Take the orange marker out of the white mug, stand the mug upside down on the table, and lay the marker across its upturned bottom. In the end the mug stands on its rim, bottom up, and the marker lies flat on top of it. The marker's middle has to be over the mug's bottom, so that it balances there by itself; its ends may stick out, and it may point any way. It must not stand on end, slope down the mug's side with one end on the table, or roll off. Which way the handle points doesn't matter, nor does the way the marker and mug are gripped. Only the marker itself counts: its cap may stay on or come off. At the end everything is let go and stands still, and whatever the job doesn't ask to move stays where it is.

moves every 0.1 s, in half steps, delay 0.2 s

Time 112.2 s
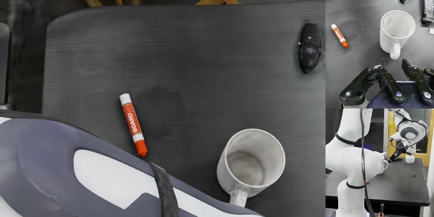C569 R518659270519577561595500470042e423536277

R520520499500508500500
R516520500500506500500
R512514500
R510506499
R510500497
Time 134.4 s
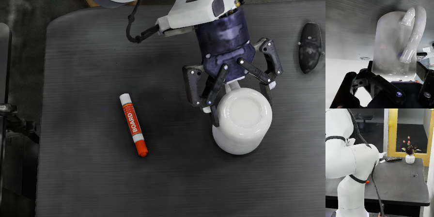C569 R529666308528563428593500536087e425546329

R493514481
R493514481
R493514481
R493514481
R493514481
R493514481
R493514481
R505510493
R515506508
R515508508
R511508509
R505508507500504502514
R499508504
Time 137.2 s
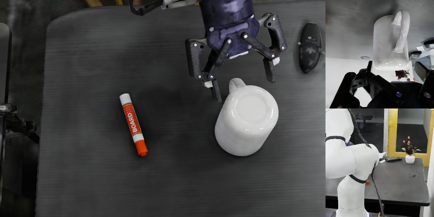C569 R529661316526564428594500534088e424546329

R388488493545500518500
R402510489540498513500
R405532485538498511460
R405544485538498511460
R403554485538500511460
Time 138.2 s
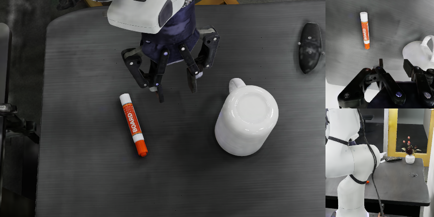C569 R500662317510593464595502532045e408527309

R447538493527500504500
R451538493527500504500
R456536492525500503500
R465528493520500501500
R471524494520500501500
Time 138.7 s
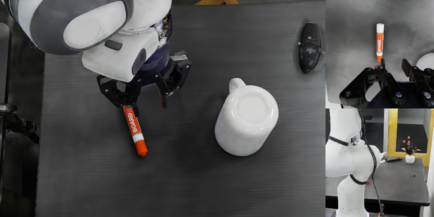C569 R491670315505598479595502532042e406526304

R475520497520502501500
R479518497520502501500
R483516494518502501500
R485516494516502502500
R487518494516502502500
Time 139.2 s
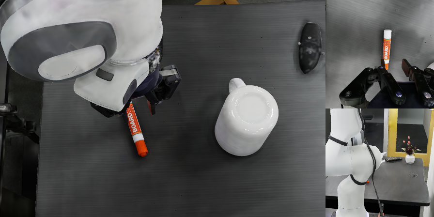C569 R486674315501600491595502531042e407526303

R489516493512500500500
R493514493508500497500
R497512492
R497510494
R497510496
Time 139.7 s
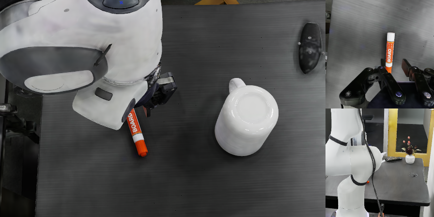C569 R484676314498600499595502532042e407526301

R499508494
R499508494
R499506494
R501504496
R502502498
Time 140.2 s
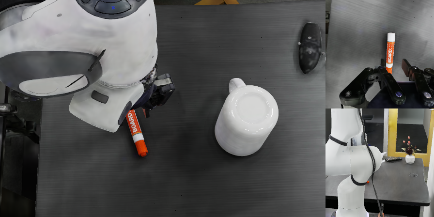C569 R484676314500600500595500532042e407526301

hold
hold
hold
hold
hold
hold
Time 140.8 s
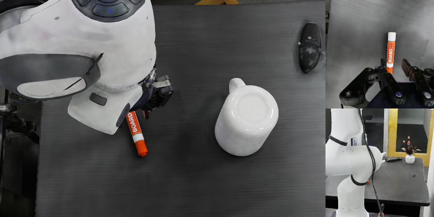C569 R484677314500600500595500531042e408526301

hold
R501522506
R499544510500498500500
R499566510
R497580510
R499562510
R503540508
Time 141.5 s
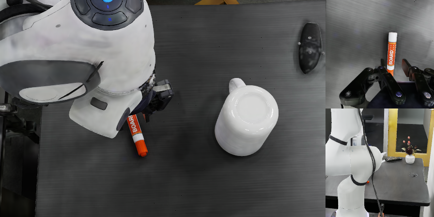C569 R484682314501600500595499531042e411528303

R507516507
R509502509
R507496509502498500460
R505496507502498502460
R501498506502498502462
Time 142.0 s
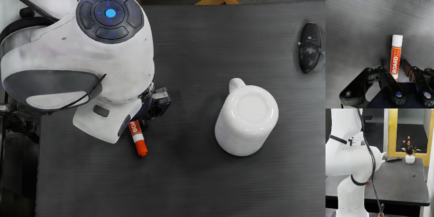C569 R483689314500600499595500531042e417531306

R498498502500500502471
R498500498500500502480
R496500499500500502483
R496500499500500502483
R496500499500500502483
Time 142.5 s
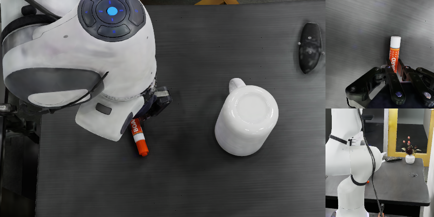C569 R484688315501600500595499532018e417531306

R496500499
R496500499
R496500499
hold
hold
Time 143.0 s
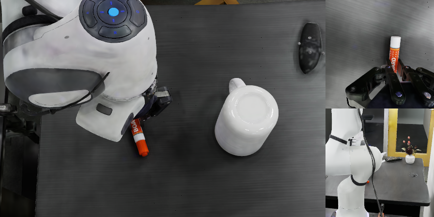C569 R484688315500600500595500532018e417531305

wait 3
R500456500
R504412499
R522370499
R538340497
R554332497497500494490
R564338495497500494490
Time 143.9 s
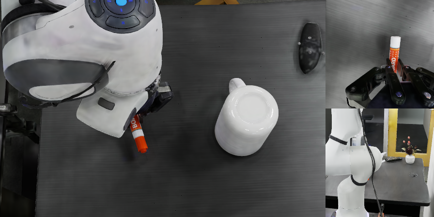C569 R485680315497600501595502532018e411528303

R582358493495502495490
R600378490495502495490
R607412487494502497490
R611438485494500497490
R611458485494500497490
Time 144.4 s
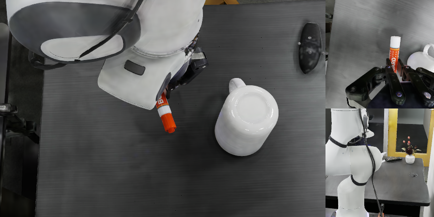C569 R497652315499600503595500532018e399522297

R617482484494500499490
R621498485494500499490
R623506487
R614528490
R598544492
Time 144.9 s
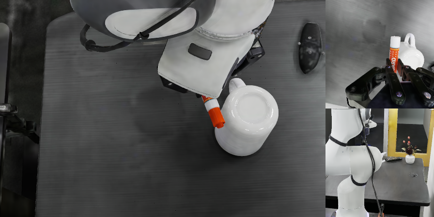C569 R513643313500600501595500532018e406525299

R582552495
R570550496
R562540497
R550524499
R538520499
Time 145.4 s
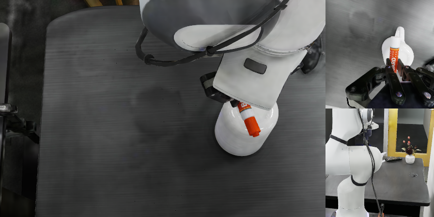C569 R525650312498600500595502532018e418531302

R530520500
R524522501
R524522501
R526522500499500494490
R528524500499500494490
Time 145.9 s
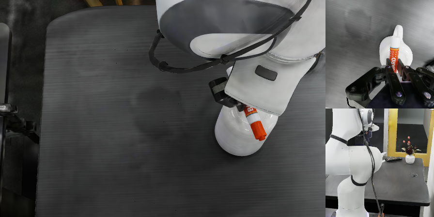C569 R527653312497600500595503532018e422534303

R528524500499500492490
R530518500499500492490
R531514502499500492490
R529510502499500492490
R529506502499502490490
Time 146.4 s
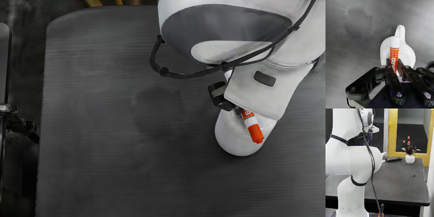C569 R527656311496600500595504532018e423535304

R529506502499502490490
R529506502499502492490
R520508501499502494490
R514506502
R510504501
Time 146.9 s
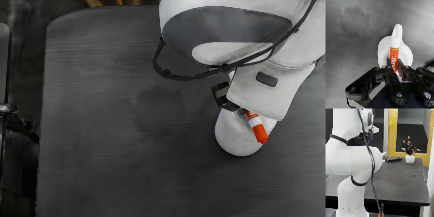C569 R529656311498600500595501532018e424535304

R504500501
hold
hold
hold
hold
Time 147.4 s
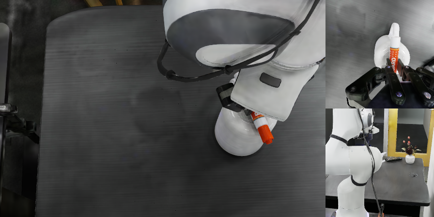C569 R531657312500600500595500532018e425536304

hold
hold
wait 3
R496498501500498500522
R496498501500498500522
R496498501500498500522
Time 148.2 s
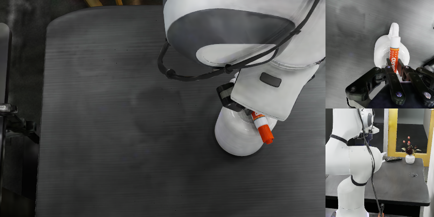C569 R531657312500600500595500532018e425536304

R496498499500500500513
R496498499500500500505
R498498498
R498498498
R498498498
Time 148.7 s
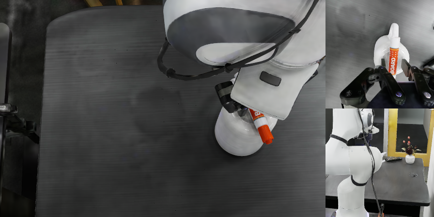C569 R531657312500600500595500532040e425536304

R498498498
R496498499
R496500499
R495500497
R495502497
R498500498
R498492500
R500484500
R500458500
R498434500
R496402501
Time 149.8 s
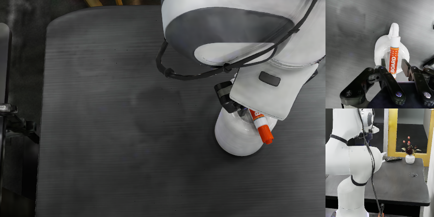C569 R530656312501600500595499531040e423535304

R498378498
R500404498
R503440495
R503478494494498503500
R507502491492498503500
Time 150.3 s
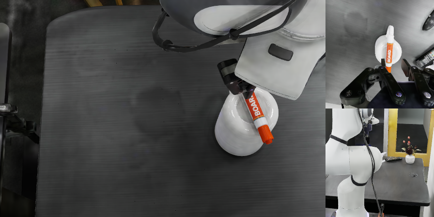C569 R530640313501600503595498531040e417531302

R507508491492498503500
R509508491492498503500
R509508495494500503500
R512504496
R512502498
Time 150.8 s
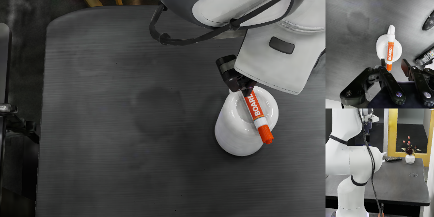C569 R529638312500600501595499532040e416530302

R510500499
R506498499
hold
hold
hold
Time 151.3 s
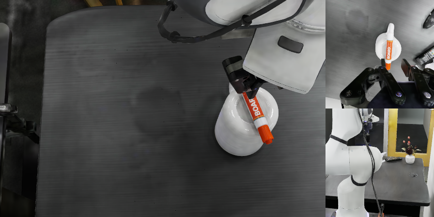C569 R531639312500600500595500532040e418531302

R496500501
R496500501
R496500501
R496500501
R496500501
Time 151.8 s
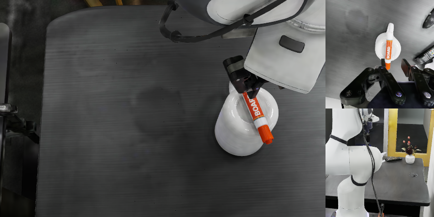C569 R531638312500600500595500532040e418531302

R496500501
R496500501
R496500501
R496500501
R496500501
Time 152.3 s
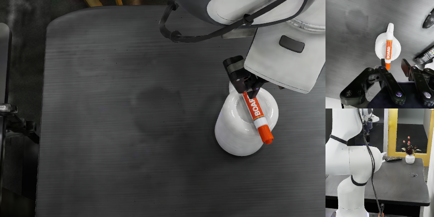C569 R531638312500600500595500532040e418531302

R496500501
hold
hold
hold
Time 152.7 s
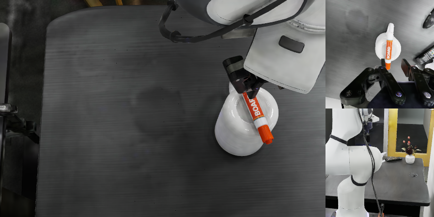C569 R531639312500600500595500532040e418531302

done
